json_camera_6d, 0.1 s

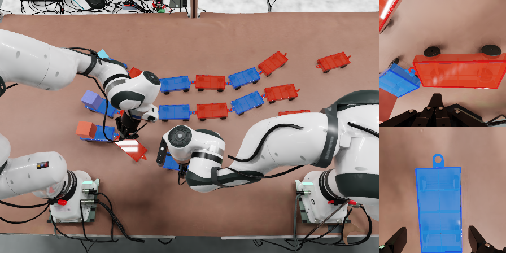R -19 155 977, 1 35 94, 18 -92 34, 89. L -296 52 993, -47 62 62, 70 70 -17, 0. Camera 1041, -1 -34 -94
{"right": {"position": [-0.019, 0.155, 0.977], "rotation": [-0.984, -0.161, 0.076, 0.178, -0.923, 0.341], "gripper": 0.089}, "left": {"position": [-0.296, 0.052, 0.993], "rotation": [0.539, -0.354, 0.764, 0.698, 0.696, -0.170], "gripper": 0.000}}

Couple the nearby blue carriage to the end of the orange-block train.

{"right": {"position": [-0.020, 0.155, 0.980], "rotation": [-0.984, -0.163, 0.073, 0.178, -0.925, 0.335], "gripper": 0.089}, "left": {"position": [-0.296, 0.052, 0.992], "rotation": [0.539, -0.351, 0.766, 0.699, 0.694, -0.174], "gripper": 0.000}}
